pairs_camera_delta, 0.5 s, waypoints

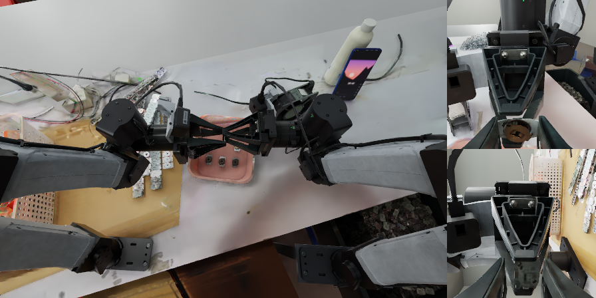R 12 -31 428, -100 0 2, 2 40 91, 28. L -8 -26 426, 100 -2 -1, 1 91 -41, 29. Camera 554, -2 -39 -92

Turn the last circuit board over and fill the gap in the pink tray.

R: position x=+28 y=+3 z=-3 rotation rx=+0.8 ry=+5.4 rz=-0.6 grip=+1 | L: position x=-16 y=-3 z=+11 rotation rx=+1.1 ry=-9.8 rz=+5.2 grip=-4
